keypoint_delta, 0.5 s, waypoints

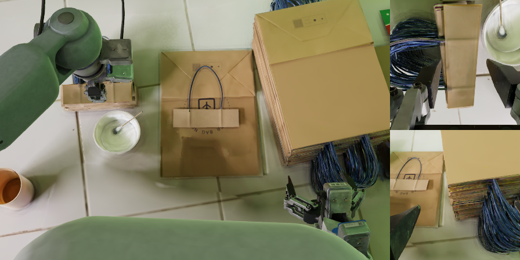R 231 977 186, -6 61 79, 100 -2 10, 101. L -203 1068 396, 0 100 8, 5 8 -100, 50. Camera 1196, 0 96 27, 100 0 0

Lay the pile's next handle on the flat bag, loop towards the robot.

L490510497500503516500497506
